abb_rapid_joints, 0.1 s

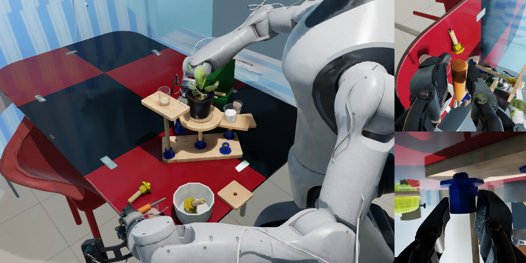R joints -28 -30 6 -79 145 40 -10, 445 -219 61, 23 68 -69, -92 38 7, 29. L joints 63 -57 -93 -77 2 21 -72, 518 309 176, 50 -64 -58, 33 -48 81, 17. Camera 308 780 851, 5 -77 -63, -100 -7 0
T_ROB_R: MoveAbsJ [-27.5,-29.9,5.8,-79.2,144.7,39.9,-10.3], vmax, fine, tool0;
T_ROB_R: g_MoveTo 29.2;
T_ROB_L: MoveAbsJ [62.8,-56.8,-92.8,-77.1,1.9,20.7,-71.8], vmax, fine, tool0;
T_ROB_L: g_MoveTo 16.8;

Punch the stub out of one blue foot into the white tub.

T_ROB_R: MoveAbsJ [-27.7,-29.4,5.9,-79.8,144.3,39.7,-9.8], vmax, fine, tool0;
T_ROB_R: g_MoveTo 0.0;
T_ROB_L: g_MoveTo 0.0;
